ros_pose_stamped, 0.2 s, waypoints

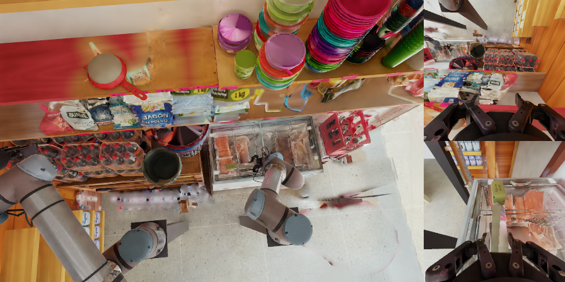R 427 -327 -796, 1 53 -85, 100 -1 0, 55. L 347 603 452, 50 -1 -87, -2 100 -2, 88. Camera 85 14 1264, 27 -2 -96, -9 -100 0
right_pose: {position: {x: 0.4273, y: -0.3266, z: -0.7955}, orientation: {x: -0.685, y: -0.675, z: -0.197, w: 0.193}}
right_gripper: {position: 0.0552}
left_pose: {position: {x: 0.3474, y: 0.6025, z: 0.4523}, orientation: {x: -0.013, y: 0.967, z: -0.006, w: 0.256}}
left_gripper: {position: 0.0876}

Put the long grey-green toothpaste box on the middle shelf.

right_pose: {position: {x: 0.4281, y: -0.3276, z: -0.7923}, orientation: {x: -0.684, y: -0.675, z: -0.199, w: 0.194}}
right_gripper: {position: 0.0148}
